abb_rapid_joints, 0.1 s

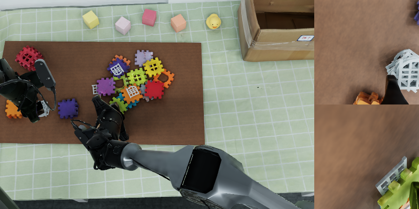R joints 70 145 -104 -61 52 -12, 334 138 33, 72 -1 -69, 61 49 63, 0. L joints 14 112 -62 -11 43 82, 337 347 51, 3 -9 -100, -88 -47 1, 37. Camera -3 24 971, 34 -1 -94, -2 -100 0
T_ROB_R: MoveAbsJ [69.7,145.3,-104.2,-60.8,52.2,-11.8], vmax, fine, tool0;
T_ROB_R: g_MoveTo 0.0;
T_ROB_L: MoveAbsJ [13.6,111.8,-61.7,-10.7,42.8,82.1], vmax, fine, tool0;
T_ROB_L: g_MoveTo 36.6;

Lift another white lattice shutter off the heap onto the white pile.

T_ROB_R: MoveAbsJ [69.4,145.9,-104.4,-59.0,52.1,-13.3], vmax, fine, tool0;
T_ROB_L: MoveAbsJ [11.3,109.5,-65.5,-9.7,48.9,78.1], vmax, fine, tool0;
T_ROB_L: g_MoveTo 41.8;
